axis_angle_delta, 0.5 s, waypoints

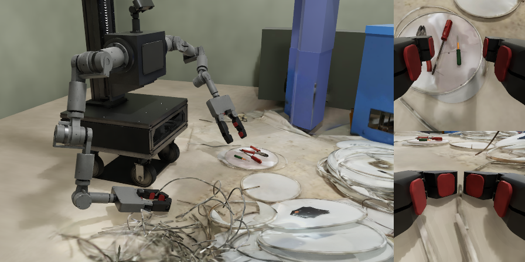R 291 -267 17, 67 68 -29, 72 -70 0, 2. L 467 360 146, 55 -28 -79, -49 -87 -3, 106. Camera 941 -1677 952, -32 88 -34, 94 34 0

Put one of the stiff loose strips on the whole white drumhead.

right position: 0.3 0.5 0.1; rotation: -0.36 0.93 0.11 0.4; gripper: 0.0
left position: 0.0 -0.6 0.2; rotation: -0.04 -1.00 -0.06 0.6
